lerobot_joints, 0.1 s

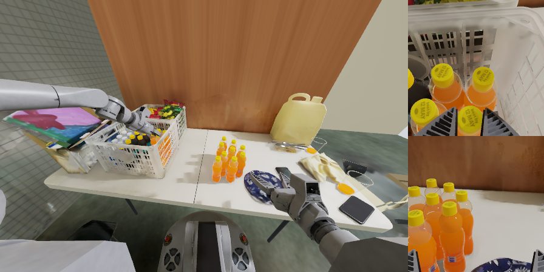R joints -144 3 8 -166 5 -24 7, 212 -252 184, 93 2 -37, 1 -100 -1, 119. L joints -46 68 130 -95 -102 34 4, 539 321 182, 61 -20 -77, -32 -95 0, 27. Base. Camera -117 23 600, 84 -1 -55, -1 -100 1
{"right_j1.pos": -143.7, "right_j2.pos": 3.5, "right_j3.pos": 8.3, "right_j4.pos": -166.5, "right_j5.pos": 5.1, "right_j6.pos": -24.3, "right_j7.pos": 6.6, "right_grip.pos": 99, "left_j1.pos": -46.4, "left_j2.pos": 68.4, "left_j3.pos": 129.9, "left_j4.pos": -95.1, "left_j5.pos": -102.0, "left_j6.pos": 34.2, "left_j7.pos": 4.4, "left_grip.pos": 23, "forward.pos": 0.0, "left.pos": 0.0, "turn_left.pos": 0.0}

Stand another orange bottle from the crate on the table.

{"right_j1.pos": -143.7, "right_j2.pos": 3.5, "right_j3.pos": 8.3, "right_j4.pos": -166.5, "right_j5.pos": 5.1, "right_j6.pos": -24.3, "right_j7.pos": 6.6, "right_grip.pos": 99, "left_j1.pos": -47.1, "left_j2.pos": 68.5, "left_j3.pos": 129.7, "left_j4.pos": -95.2, "left_j5.pos": -102.2, "left_j6.pos": 35.0, "left_j7.pos": 4.4, "left_grip.pos": 0, "forward.pos": 0.0, "left.pos": 0.0, "turn_left.pos": 0.0}
